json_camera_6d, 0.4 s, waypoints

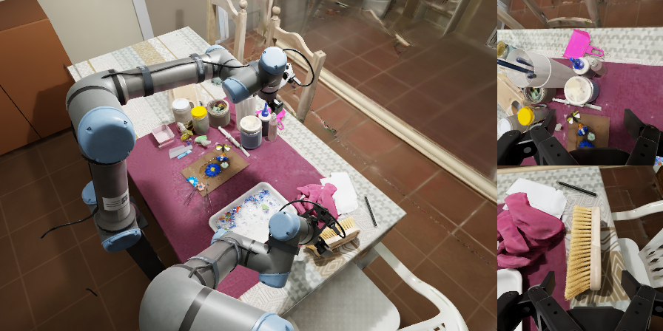R 240 241 1043, 50 28 82, 49 68 -54, 87. L 57 -232 1163, -4 20 98, 69 72 -12, 88. Camera 1082, 0 -62 -79
{"right": {"position": [0.240, 0.241, 1.043], "rotation": [0.710, -0.674, -0.202, 0.494, 0.682, -0.539], "gripper": 0.087}, "left": {"position": [0.057, -0.232, 1.163], "rotation": [0.724, -0.668, 0.169, 0.688, 0.716, -0.119], "gripper": 0.088}}

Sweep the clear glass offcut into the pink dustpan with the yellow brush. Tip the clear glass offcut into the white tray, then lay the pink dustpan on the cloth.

{"right": {"position": [0.240, 0.241, 1.042], "rotation": [0.710, -0.675, -0.203, 0.495, 0.682, -0.539], "gripper": 0.087}, "left": {"position": [0.139, -0.280, 1.275], "rotation": [0.702, -0.670, 0.241, 0.688, 0.726, 0.013], "gripper": 0.088}}
